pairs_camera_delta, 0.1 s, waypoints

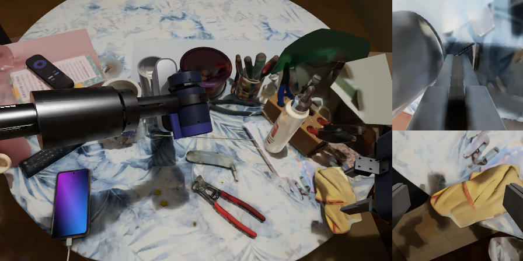R 298 115 507, -20 46 86, 37 -78 51, 72. L -104 -72 737, -28 4 96, 12 99 0, 0. Camera 618, 8 -52 -85

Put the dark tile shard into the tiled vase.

R: position x=+0 y=+0 z=+0 rotation rx=-0.1 ry=-0.2 rz=-0.3 grip=-1 | L: position x=+20 y=+26 z=-14 rotation rx=-0.7 ry=+0.0 rz=-0.6
